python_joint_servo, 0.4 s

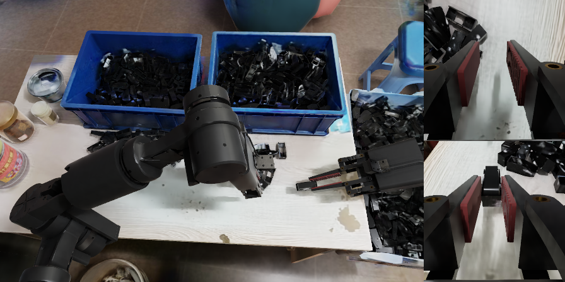R joints -64 84 103 -79 76 91 -76, 472 0 57, -11 86 -49, 99 12 0, 18. L joints 22 68 -52 -91 -71 101 7, 453 151 97, 3 -25 -97, -99 -12 0, 27. Camera 244 209 754, 43 6 -90, 5 -100 -5
right.servo_j([-1.123, 1.462, 1.802, -1.387, 1.331, 1.591, -1.328])
right.gripper.move(0.018)
left.servo_j([0.387, 1.180, -0.916, -1.597, -1.238, 1.756, 0.117])
left.gripper.move(0.027)

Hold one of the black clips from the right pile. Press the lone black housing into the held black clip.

right.servo_j([-1.205, 1.296, 1.949, -1.336, 1.463, 1.730, -1.429])
right.gripper.move(0.000)
left.servo_j([0.394, 1.163, -0.928, -1.616, -1.249, 1.768, 0.116])
left.gripper.move(0.028)
